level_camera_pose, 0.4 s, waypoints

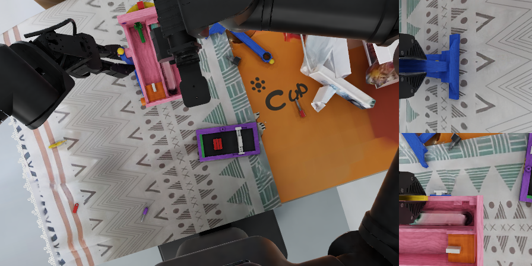R -50 636 189, -5 99 15, -96 -1 -26, 7. L -181 695 182, 48 87 13, -28 1 96, 20. Camera 808, 1 100 -1, 100 -1 0
R488659297495599515404499474007 L455674295548587513472501596020

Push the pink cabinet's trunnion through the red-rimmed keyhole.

R488661298488590542404500473000 L456674295548587513473501596000
